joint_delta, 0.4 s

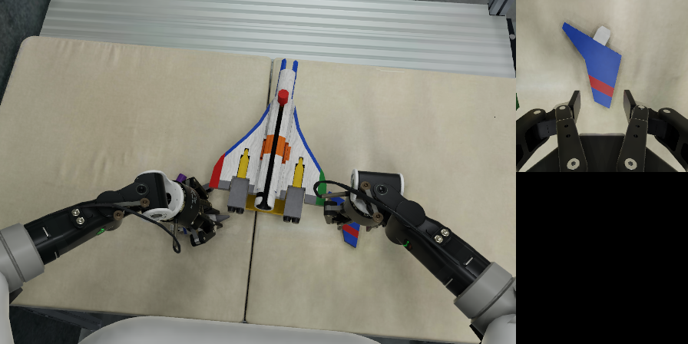R joints -42 -27 61 -83 32 47 81, 394 -193 48, 1 0 -100, 1 -100 0, 53. L joints -45 29 -74 -79 -41 -21 -45, 392 84 19, 12 -40 -91, 96 28 0, 26. Camera 98 -28 962, 39 3 -92, 8 -100 0

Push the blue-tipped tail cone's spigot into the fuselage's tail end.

R509511500528495485483501 L500500500500500500500510
